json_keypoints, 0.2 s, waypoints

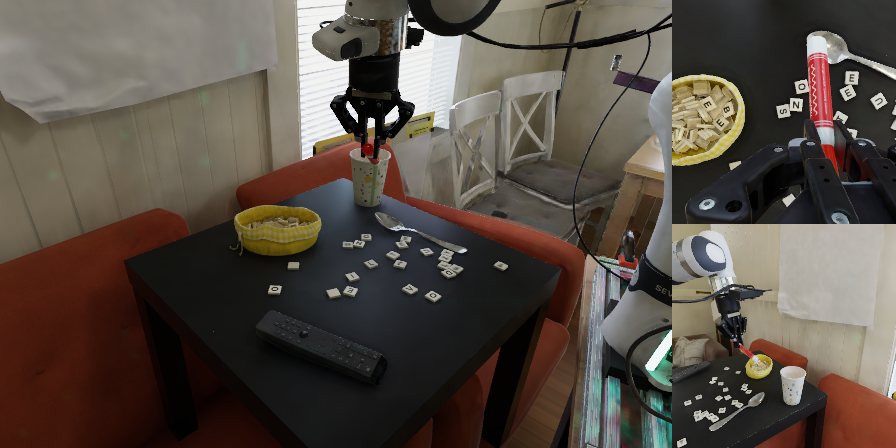R 471 0 193, 8 -20 -98, -97 -24 -3, 16. Camera 184 660 447, 41 -77 -48, -88 -47 1
{"arm": {"points": [461.7, 23.2, 310.3, 488.8, 4.1, 193.5, 453.4, -4.8, 192.5]}}

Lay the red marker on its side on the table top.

{"arm": {"points": [429.2, 73.3, 290.8, 453.7, 40.1, 177.7, 434.5, 34.3, 177.0]}}
